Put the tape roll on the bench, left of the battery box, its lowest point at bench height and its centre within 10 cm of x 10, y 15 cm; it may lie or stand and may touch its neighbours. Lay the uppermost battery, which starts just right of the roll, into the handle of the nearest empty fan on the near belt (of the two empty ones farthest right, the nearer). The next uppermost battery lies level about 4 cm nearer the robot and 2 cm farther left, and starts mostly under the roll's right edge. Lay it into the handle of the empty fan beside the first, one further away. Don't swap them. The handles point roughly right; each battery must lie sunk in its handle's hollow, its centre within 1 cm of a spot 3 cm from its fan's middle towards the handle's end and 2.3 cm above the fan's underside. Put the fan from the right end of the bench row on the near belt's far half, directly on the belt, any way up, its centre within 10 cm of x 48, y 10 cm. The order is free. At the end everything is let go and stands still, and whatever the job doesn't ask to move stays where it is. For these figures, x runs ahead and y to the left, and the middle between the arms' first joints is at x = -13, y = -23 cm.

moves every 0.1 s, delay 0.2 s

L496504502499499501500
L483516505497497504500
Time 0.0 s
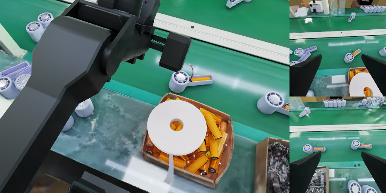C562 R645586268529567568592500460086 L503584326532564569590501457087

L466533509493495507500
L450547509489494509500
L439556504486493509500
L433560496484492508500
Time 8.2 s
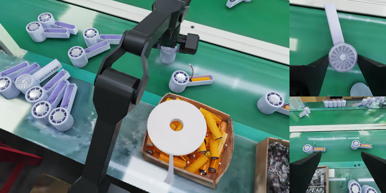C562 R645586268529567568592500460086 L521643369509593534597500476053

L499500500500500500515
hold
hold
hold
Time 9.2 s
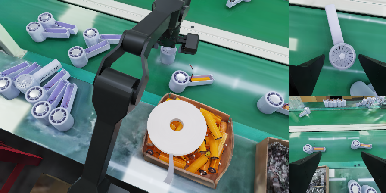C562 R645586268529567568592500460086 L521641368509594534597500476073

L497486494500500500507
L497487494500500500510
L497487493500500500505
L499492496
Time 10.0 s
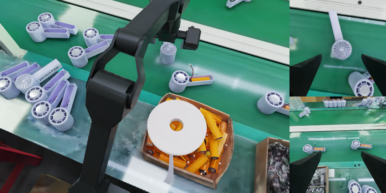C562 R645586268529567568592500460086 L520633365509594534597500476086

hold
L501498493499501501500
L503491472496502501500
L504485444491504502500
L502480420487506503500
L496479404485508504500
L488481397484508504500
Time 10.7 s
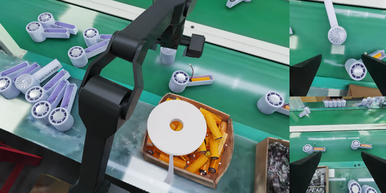C562 R645586268529567568592500460086 L520627346507597524596500471086

L480486399484507505500
L477491410486506505500
L478494429489504505500
L485497457494503503500
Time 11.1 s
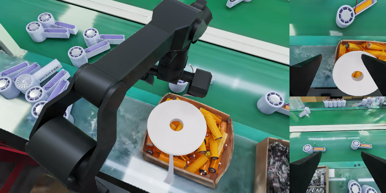C562 R645586268529567568592500460086 L513619307502600503592499462086

L493499482
L499501496
hold
hold
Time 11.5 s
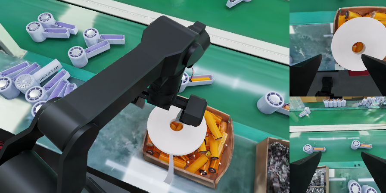C562 R645586268529567568592500460086 L509618296499600498592500460086

hold
L500505500498499499500
L502511500496500497500
L502514501496500496500
L502514501497500496500
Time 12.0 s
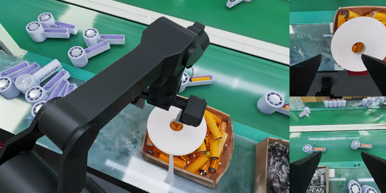C562 R645586268529567568592500460086 L509620296501600496592498460086

L502514500497500498500
L502514500498500498500
L501514500
L500514500
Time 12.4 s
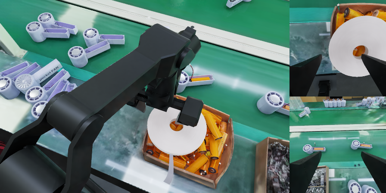C562 R645586268529567568592500460086 L510626296505600492592493461086

L500508500
L500507500
L500508500
L500506500499500500460
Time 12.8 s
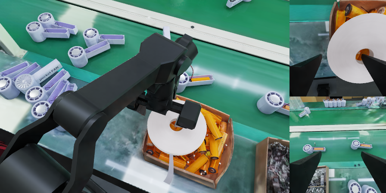C562 R645586268529567568592500460086 L510630296505600492592492461086

L500502500499500500460
L500500500500500500460
L500501500500500500460
L500500500500500500460
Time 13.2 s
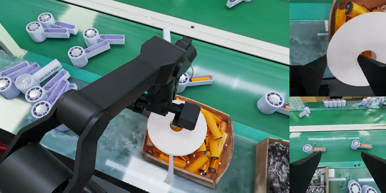C562 R645586268529567568592500460086 L510631296506599491592491461059

L500500500500500500460
L499495500501500501490
L499490500502500502490
L499488501502500502490
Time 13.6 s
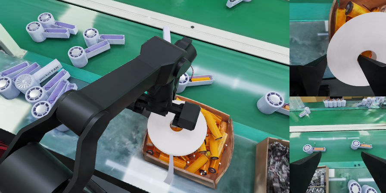C562 R645586268529567568592500460086 L510631296505599492591492461059

L499488501502500502490
L498488501503500502490
L498487501503500502490
L499488501502500502490
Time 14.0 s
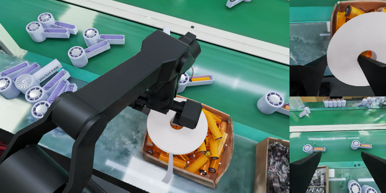C562 R645586268529567568592500460086 L509626296502600495592496460059

L499488501502500502490
L500492500
L500497500
hold
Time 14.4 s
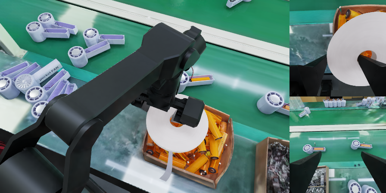C562 R645586268529567568592500460086 L509622297499600497592500460059

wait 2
L496500501500498500490
L485500504500494500490
L471500507500488500490
L457501508500483500490
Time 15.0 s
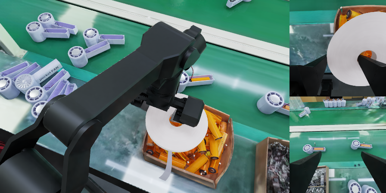C562 R645586268529567568592500460086 L507622297499600497593500463059

L448502506500480500490
L443503501500477500490
L443503495500476500490
L446504490500476500490
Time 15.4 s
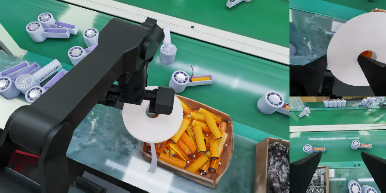C562 R645586268529567568592500460086 L487622300500600497599500490059

L453505486500478500490
L461504485500481500490
L472504487500486500490
L484503492500491500490
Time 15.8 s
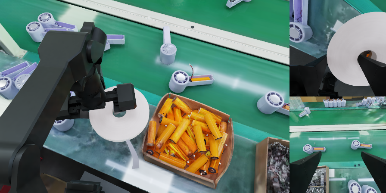C562 R645586268529567568592500460086 L467624295501600498597499523059

L494501496500496500490
hold
hold
hold
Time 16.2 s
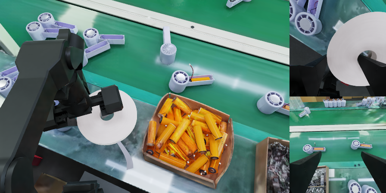C562 R645586268529567568592500460086 L464624293501600498596499528059

hold
L500506500
L500512500
L500514500
L500514500
L500514500
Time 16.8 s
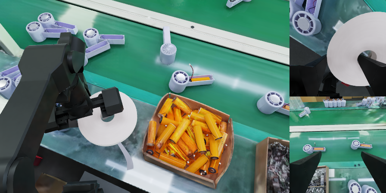C562 R645586268529567568592500460086 L464628293501600498596499528059

L500514500
L500514500
L500514500
L500514500
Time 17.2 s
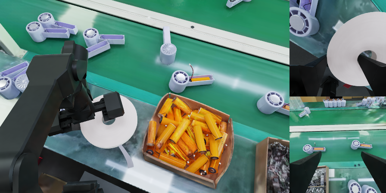C562 R645586268529567568592500460086 L464634293501600498596499528059

L500514500
L500514500
L500514500
L500514500
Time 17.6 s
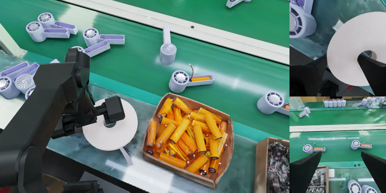C562 R645586268529567568592500460086 L464639293501600498596499528059

L500514500
L500514500
L500514500
L500514500
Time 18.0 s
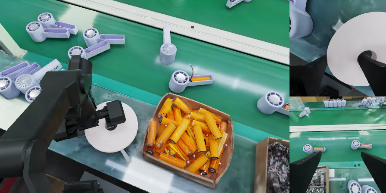C562 R645586268529567568592500460086 L464645293501600498596499528059

L500514500
L500511500
L500508500
L500504500500501500518
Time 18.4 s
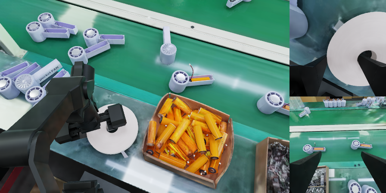C562 R645586268529567568592500460086 L464650293501600498596499528059

L500501500500501500518
L500500500500500500517
hold
hold
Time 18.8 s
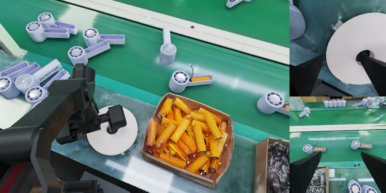C562 R645586268529567568592500460086 L464651293501600499596499528076

hold
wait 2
L500495500
L500489500
L500486500
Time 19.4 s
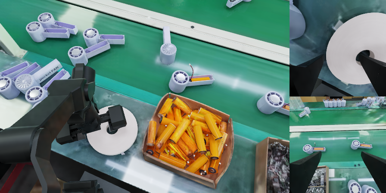C562 R645586268529567568592500460086 L464650293501600499596499528075

L500486500
L500487501500500500493
L500487500500500500493
L500487500500500500487
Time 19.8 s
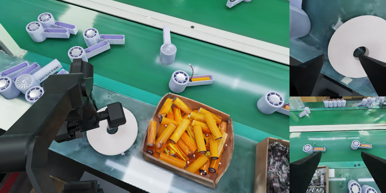C562 R645586268529567568592500460086 L464645293501600498596499528071

L500486500500500500494
L500486500500500500486
L500487500500500500494
L500487500500500500485
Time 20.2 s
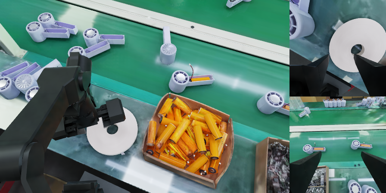C562 R645586268529567568592500460086 L464639293501600498596499528052

L500487500500500500495
L500492500500500500495
L500497500500500500505
hold
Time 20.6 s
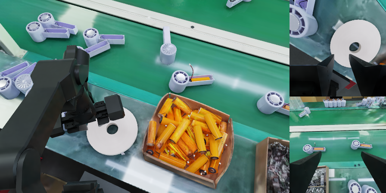C562 R645586268529567568592500460086 L464635293501600498596499528039

hold
hold
L502499502
L507497506500500501500
L514494511500500502500
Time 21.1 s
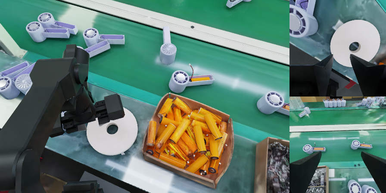C562 R645586268529567568592500460086 L465635293501600498596499528036

L522491515500500503500
L530488519501500503500
L538486520502499504500
L547485519502500504500
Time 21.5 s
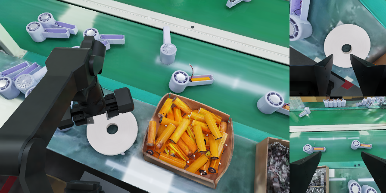C562 R645586268529567568592500460086 L473631299498600499596503527036

L556485516503500504500
L563485511505500504500
L568486504506500503500
L571487495506500502500
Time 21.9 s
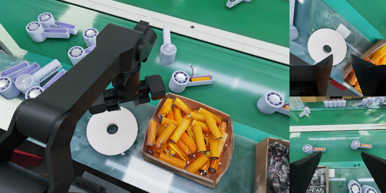C562 R645586268529567568592500460086 L495626305491600503596507527036

L572488487506500501500
L570490480506500500500
L565491474507500499500
L558493470506500499500
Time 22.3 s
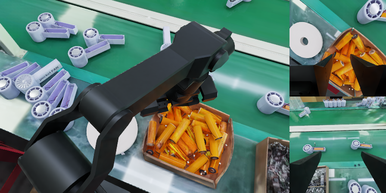C562 R645586268529567568592500460086 L524621300489599512596507527036

L549495469505500499500
L539496472504500498500
L528497478503500498500
L516499486
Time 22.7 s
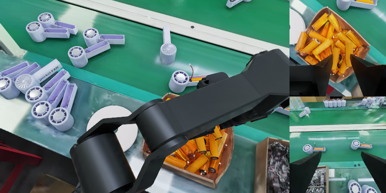C562 R645586268529567568592500460086 L544619287491598519596503527036

L506499495
hold
hold
hold
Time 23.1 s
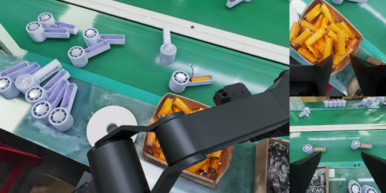C562 R645586268529567568592500460086 L548619284492598520596502528036

hold
L500506502
L500511503501499500500
L500514503
L500513503
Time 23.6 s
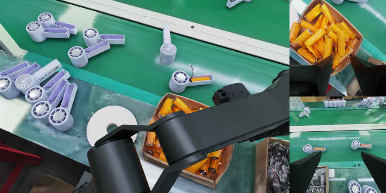C562 R645586268529567568592500460086 L548621285491597521596502528036

L500514502
L500514502
L500509501
L499508500
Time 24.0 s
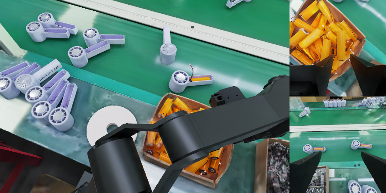C562 R645586268529567568592500460086 L548626286491597521596502529036

L500509500
L500508500
L500506500
L500506500
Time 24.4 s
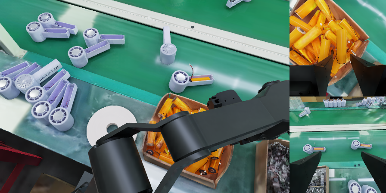C562 R645586268529567568592500460086 L548629286491597521596502529036

L500505500500500500495
L500502500500500500495
L499501500500500500492
L500500500500500500492
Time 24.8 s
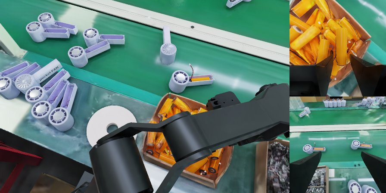C562 R645586268529567568592500460086 L548631286491597521596502529028

L499500500500500500495
L500499500500500500492
L499501500500500501492
L501500500500500500493
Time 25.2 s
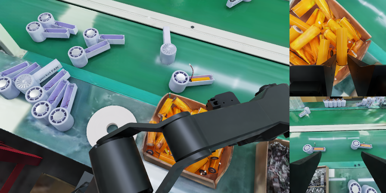C562 R645586268529567568592500460086 L548631286491597521596502529017

L501500500500500500495
L500500500500500500495
L500495500500500500506
L500490500
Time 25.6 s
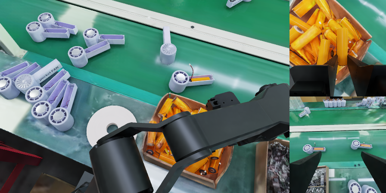C562 R645586268529567568592500460086 L548631286491597521596503529016

L500487500
L500487500
L500487500
L500487500
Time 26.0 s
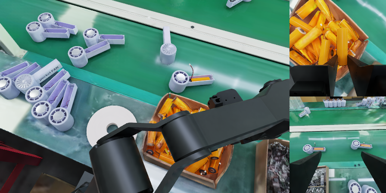C562 R645586268529567568592500460086 L548627286491597521596503529016

L500492500
L500497499
L500500500
hold
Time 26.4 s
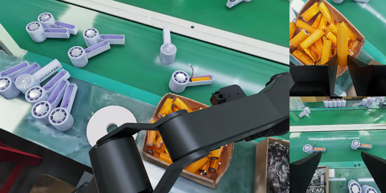C562 R645586268529567568592500460086 L548623286491597521596503529016

L499500503500498499500
L498501513500493498500
L496502528499486497500
L493502542499480495500
L488503555500474493500
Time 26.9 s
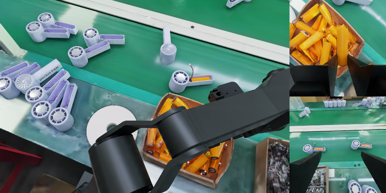C562 R645586268529567568592500460086 L548624291491598520593500537016

L480504566501469492500
L471505574501465491500
L460505579501462490500
L448506582502460489500
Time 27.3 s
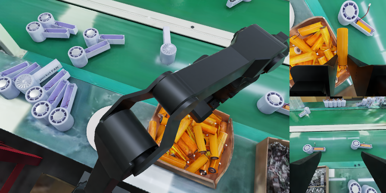C562 R645586268529567568592500460086 L539626321494598517564491576016

L436507581503459489500
L426508577503459490500
L418508569504460490500
L412507560505462491500
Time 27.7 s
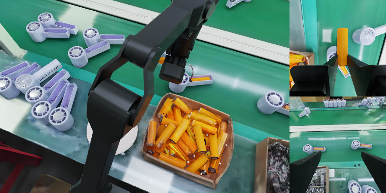C562 R645586268529567568592500460086 L517629350497598518518482597016

L411507549505465492500
L415506538505468492500
L423506528504472493500
L435505519503477495500
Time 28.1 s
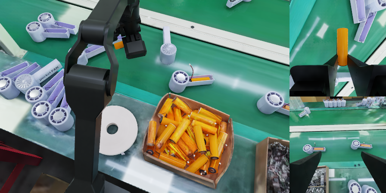C562 R645586268529567568592500460086 L481632372497597523466477591016

L451504512503483496500
L471502506502490498500
L489501502501497499500
hold
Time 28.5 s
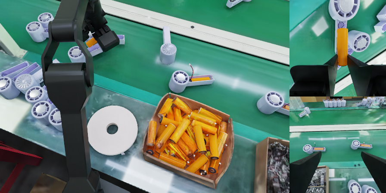C562 R645586268529567568592500460086 L460634378496596526442476578016

hold
hold
hold
L500504502499500500508
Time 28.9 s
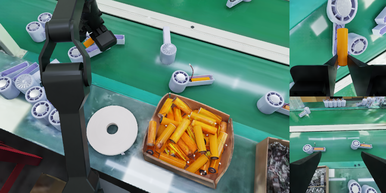C562 R645586268529567568592500460086 L460634378496596526443476578016

L499507503
L497508502499499501500
L498508501
L499508500
L500508500
